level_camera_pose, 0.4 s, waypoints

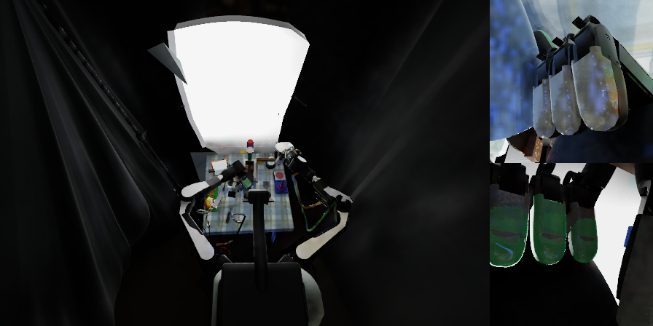R 179 1119 752, -71 70 2, -1 2 -100, 14, tips 50 97 67, 58 65 76, 27 85 -5, 45 78 -12, 57 80 -32. L 17 1205 586, 79 60 -11, -50 74 44, 70, tips 33 -122 76, 39 -28 84, 18 -76 6, 34 -76 -8, 49 -75 -21. Camera 1256, 0 84 55, 100 0 0
R545780438429570502499502400014t500500500i500500500m500500500r500500500l500500500 L504801397579560489450574544070t500500500i500500500m500500500r500500500l500500500

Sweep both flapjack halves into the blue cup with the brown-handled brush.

R543781440429571503498502400000 L504801397579560489450574544026
